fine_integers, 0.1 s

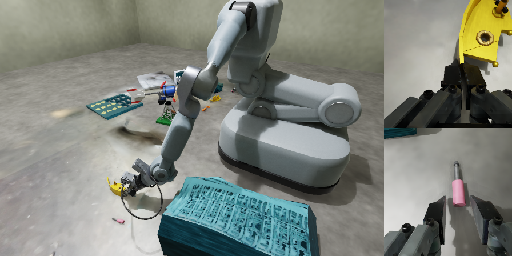R 273 -760 15, 57 -21 -79, -36 -93 0, 27. L 295 701 9, 66 25 -71, 36 -93 0, 3. Camera -277 1069 770, 41 -73 -54, -87 -49 1
27332,-75987,1545,28245,-5229,9575,2721,29535,70125,933,-27369,-5078,-11293,293

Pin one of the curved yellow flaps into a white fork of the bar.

27641,-76057,1218,28233,-5212,9574,2664,29533,70115,927,-27342,-5086,-11308,0
